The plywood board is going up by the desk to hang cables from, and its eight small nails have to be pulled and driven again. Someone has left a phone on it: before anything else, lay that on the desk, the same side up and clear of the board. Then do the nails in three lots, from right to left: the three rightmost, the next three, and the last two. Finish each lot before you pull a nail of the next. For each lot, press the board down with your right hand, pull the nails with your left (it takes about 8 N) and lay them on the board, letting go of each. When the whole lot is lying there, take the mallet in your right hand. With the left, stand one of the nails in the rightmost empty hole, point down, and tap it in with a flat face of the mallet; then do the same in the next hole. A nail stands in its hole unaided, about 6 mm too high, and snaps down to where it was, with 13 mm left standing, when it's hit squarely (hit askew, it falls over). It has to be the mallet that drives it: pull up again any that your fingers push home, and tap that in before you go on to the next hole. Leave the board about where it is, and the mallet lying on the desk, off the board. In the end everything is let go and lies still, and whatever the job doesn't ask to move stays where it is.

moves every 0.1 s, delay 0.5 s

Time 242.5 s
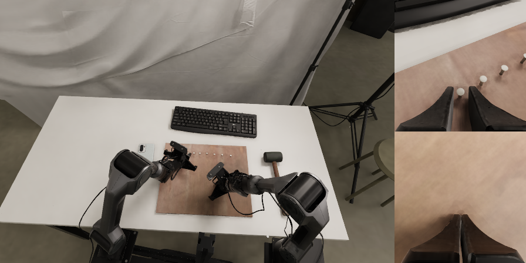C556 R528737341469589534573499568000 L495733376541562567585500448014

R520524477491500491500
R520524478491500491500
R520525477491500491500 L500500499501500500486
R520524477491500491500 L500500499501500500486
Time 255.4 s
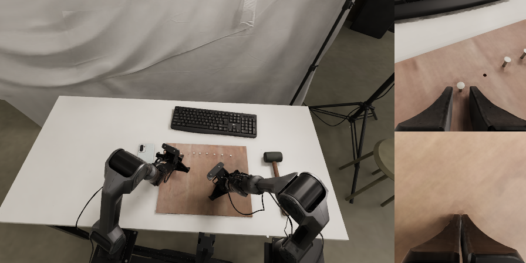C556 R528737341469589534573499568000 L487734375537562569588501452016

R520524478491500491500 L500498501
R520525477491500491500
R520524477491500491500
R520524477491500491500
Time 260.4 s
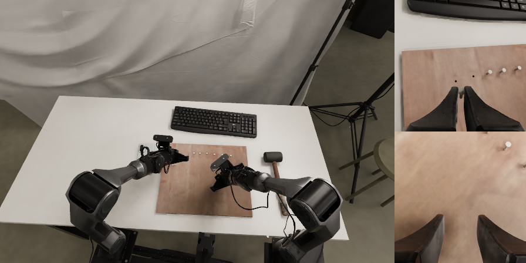C556 R535728348475588540582497557032 L481715368529578555596479480005

R542494509500515491500 L497509484482495495495
R538494508501513492500 L498509485484496495495
R539493509502514491500 L499512485483496494495
R541493509502515490500 L499515485481496493495
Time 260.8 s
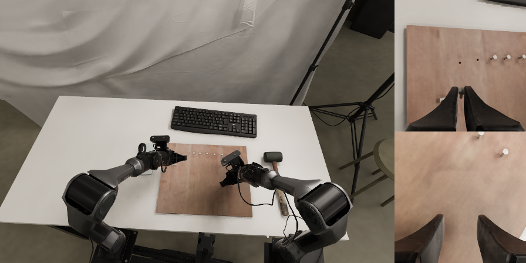C556 R548727349487591540589493545032 L479717364528585545596475489005

R536494508502513491500 L500514487483497494495
R537494508502513490500 L501514487482497493495
R540495508502514488500 L501515487481497492495
R533496507502512489500 L502513488484498493495
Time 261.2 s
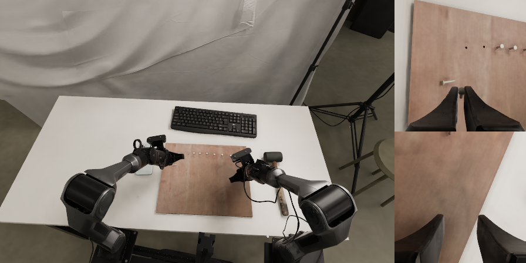C556 R561726350502592539594484532032 L477718362530589534595469499005

R535499506502512486500 L503514488483498492495
R536499506503511485500 L503515489482497490495
R529499505503509488500 L503512490484498492495
R527499505504508485500 L505513490483498490495
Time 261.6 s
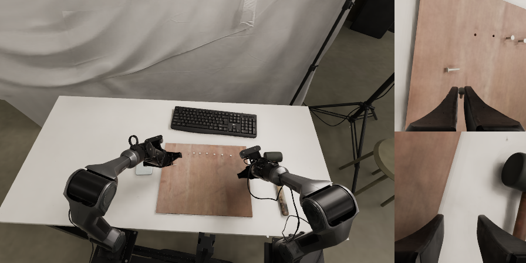C556 R573724352518590540595474517032 L475722360534592520592463511005

R524500505504506483500 L505513491483497489495
R520499505504505485500 L505511492485498490495
R510498504503502491500 L506507492479479492495
R504497503502501496500 L506503493472460495495
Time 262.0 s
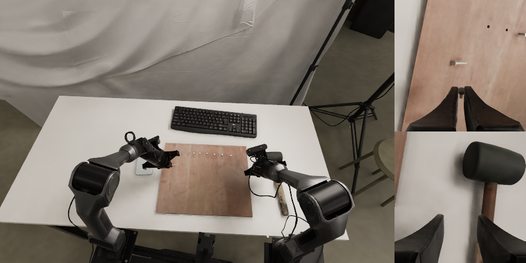C556 R584724353535586538591460506032 L474726359540591508589460522005

R501498502 L506502494465444496495
R500498501 L505502494463439496495
L505502493462438496495
L505503493462438496495
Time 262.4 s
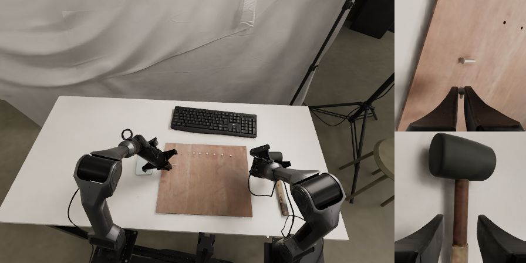C556 R590724353550578537584446500032 L473729358546589498581459542005

L507508493473459497495
L508512493484480497495
L509514493493495497495
L508513495496499498495
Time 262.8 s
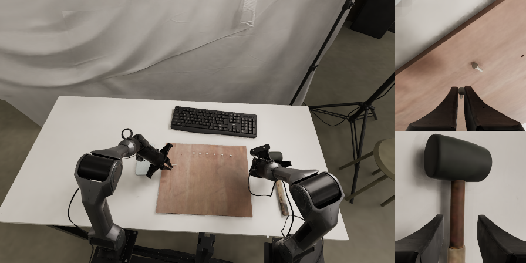C556 R590723353550578537584446500032 L472730357547588499539480590005

L508513494497500499495
L508514492496501499495
L508514491496502499495
L507513491496502498495
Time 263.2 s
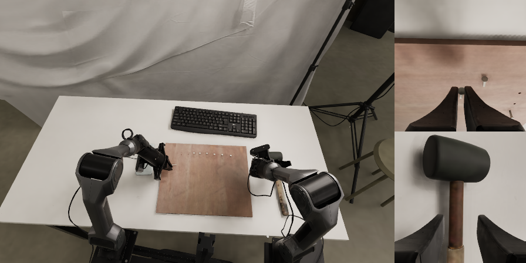C556 R591723354551577537584445499032 L472732356548588499503499600006

L506510491497502498495
L505508491497501499495
L505507490496501499495
L505506490496501499495
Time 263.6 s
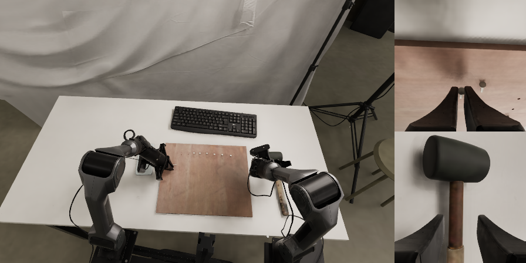C556 R590723354551577537584445499032 L473735357548588500502499600006

L505506490496502499495
L505506490496502499495
L504505491496501499495
L503503493497501499495
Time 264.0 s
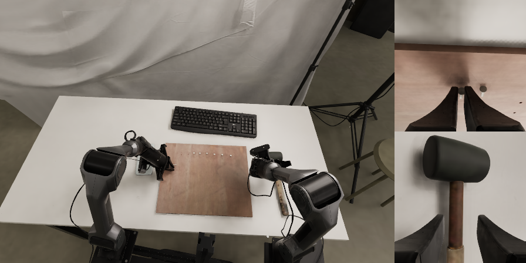C556 R590723354551577537584445499032 L473736357549587501502498600006

L502502495
L502501495
L501501496
L501502496
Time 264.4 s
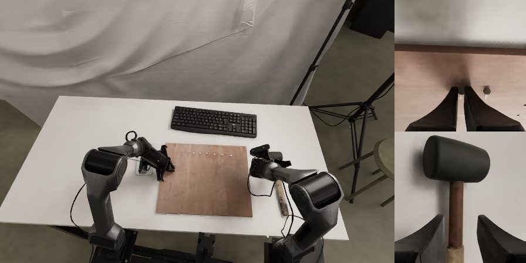C556 R590723354551577537584445499032 L474737356548587499502500600006

L500501497
L500501498
L500501498499500500514
L500501498499500500511
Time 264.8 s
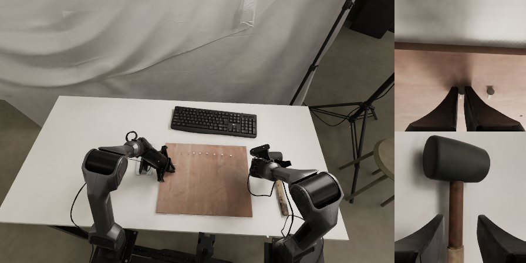C556 R590723354551577537584445499032 L474737355549587498502501600006

L499501499500500500506
L498501502
L498501502
L498501502
R505510504 L498498502
